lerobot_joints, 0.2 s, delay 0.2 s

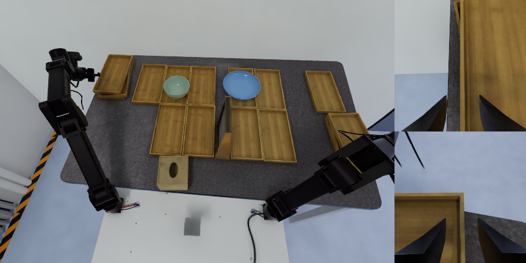R joints -62 99 66 -18 16 18, 171 -715 110, 4 -66 -75, -100 -7 1, 31. L joints 27 140 132 -43 19 22, 576 529 115, 65 -2 -76, -3 -100 0, 31. Camera -135 -31 834, 50 3 -86, 4 -100 -1
{"right_j1.pos": -62.0, "right_j2.pos": 99.4, "right_j3.pos": 66.4, "right_j4.pos": -18.1, "right_j5.pos": 15.7, "right_j6.pos": 18.4, "right_grip.pos": 35, "left_j1.pos": 26.7, "left_j2.pos": 139.8, "left_j3.pos": 131.8, "left_j4.pos": -43.4, "left_j5.pos": 18.7, "left_j6.pos": 21.8, "left_grip.pos": 34}

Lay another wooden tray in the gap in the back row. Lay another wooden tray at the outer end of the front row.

{"right_j1.pos": -62.5, "right_j2.pos": 102.7, "right_j3.pos": 65.3, "right_j4.pos": -13.4, "right_j5.pos": 15.3, "right_j6.pos": 18.1, "right_grip.pos": 36, "left_j1.pos": 26.3, "left_j2.pos": 142.7, "left_j3.pos": 132.2, "left_j4.pos": -40.7, "left_j5.pos": 18.4, "left_j6.pos": 21.4, "left_grip.pos": 35}
